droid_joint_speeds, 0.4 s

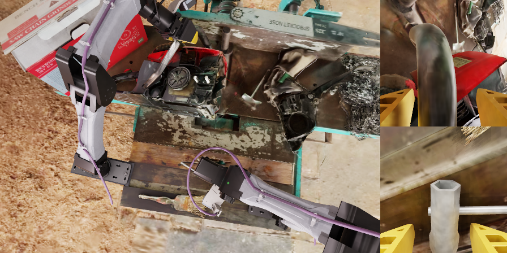R joints 75 85 41 -46 0 -88, 54 -104 16, 0 0 -100, 29 96 0, 46. L joints -11 132 131 -80 47 6, 441 100 188, -3 -74 -67, -35 -62 70, 54. Camera 54 7 808, 19 4 -98, 22 -98 0

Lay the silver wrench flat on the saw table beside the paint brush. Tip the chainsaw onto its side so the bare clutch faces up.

[0.00, -0.19, 0.35, -0.66, 0.00, 0.02, 0.49, 0.23, -0.02, 0.31, -0.39, 0.11, 0.43, 0.41]
